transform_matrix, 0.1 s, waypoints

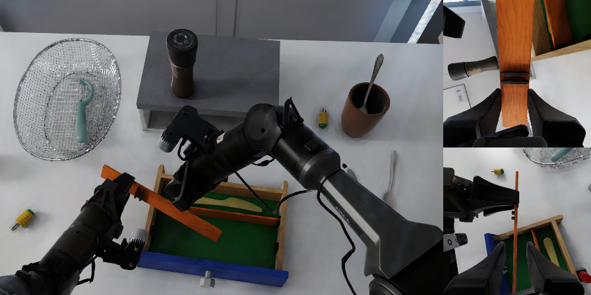R 317 69 174, -3 61 -79, 89 -35 -30, 27. L 327 164 125, 87 -35 -34, -25 29 -92, 33. Camera 5 7 861, 49 -1 -87, 2 -100 3
right matrix: 0.464 0.886 -0.029 0.317 0.707 -0.350 0.614 0.069 0.534 -0.305 -0.789 0.174; gripper: 0.027
left matrix: -0.424 -0.246 0.872 0.327 -0.890 0.291 -0.350 0.164 -0.167 -0.924 -0.343 0.125; gripper: 0.033

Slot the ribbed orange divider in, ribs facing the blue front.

right matrix: 0.461 0.887 -0.036 0.317 0.711 -0.345 0.613 0.070 0.531 -0.308 -0.790 0.174; gripper: 0.026
left matrix: -0.417 -0.237 0.877 0.329 -0.894 0.280 -0.350 0.161 -0.162 -0.930 -0.329 0.127; gripper: 0.000
